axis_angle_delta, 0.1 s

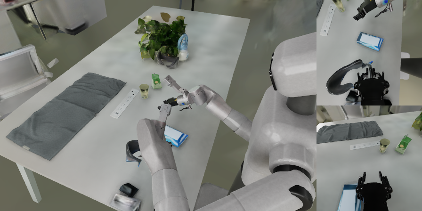R 533 -254 98, 77 -15 -62, -19 -98 -1, 52. L 419 43 139, 9 -47 -88, -98 -18 0, 17. Camera 201 592 926, 29 -68 -68, -92 -39 0

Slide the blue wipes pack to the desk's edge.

right position: 0.8 2.2 -0.6; rotation: 0.10 0.99 0.12 2.8; gripper: 5.1
left position: 0.1 0.7 -0.1; rotation: -0.16 0.17 0.97 1.8; gripper: 0.0
